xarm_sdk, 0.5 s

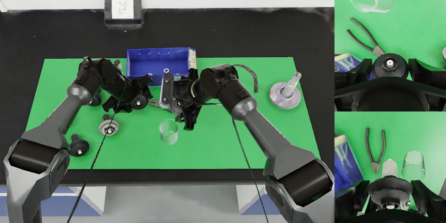R 416 -34 151, 25 34 -91, -97 10 -23, 64. L 466 94 93, 17 -36 -92, -38 83 -40, 65. Camera -2 -5 849, 50 1 -87, 0 -100 -1
right.set_servo_cartesian([416.4, -34.5, 151.0, -165.8, 20.5, -90.8])
right.set_gripper_position(634)
left.set_servo_cartesian([465.8, 93.5, 92.6, -156.5, 0.5, -155.2])
left.set_gripper_position(645)

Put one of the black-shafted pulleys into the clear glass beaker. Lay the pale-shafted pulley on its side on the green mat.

right.set_servo_cartesian([459.3, -95.1, 149.8, -156.6, 0.1, -75.2])
right.set_gripper_position(230)
left.set_servo_cartesian([444.8, 58.4, 122.3, -151.0, -17.0, -139.5])
left.set_gripper_position(240)
